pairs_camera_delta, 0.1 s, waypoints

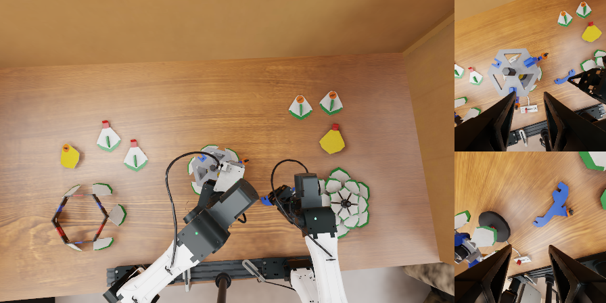R 161 153 965, -28 -2 96, 68 71 21, 56. L -8 93 820, 9 -29 95, 96 28 0, 42. Camera 1115, 1 -12 -99

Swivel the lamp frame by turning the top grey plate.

R: position x=+32 y=-2 z=+18 rotation rx=-20.4 ry=+6.9 rz=+21.9 grip=+1 | L: position x=-17 y=-7 z=-3 rotation rx=+12.9 ry=-3.9 rz=-27.9 grip=+1
